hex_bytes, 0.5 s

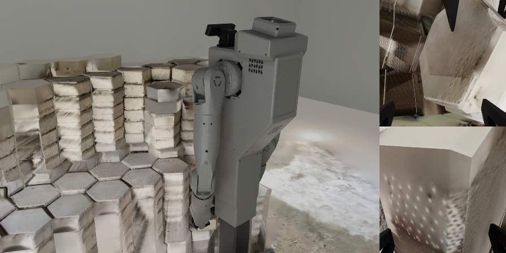R 170 1277 1820, -73 61 31, -56 -79 25, 90. L 66 1194 1715, 8 44 89, 41 80 -43, 89. Camera 1836, 0 34 94, 100 0 0

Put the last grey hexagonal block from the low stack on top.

80180080B7C97FC804000800800800800800800000
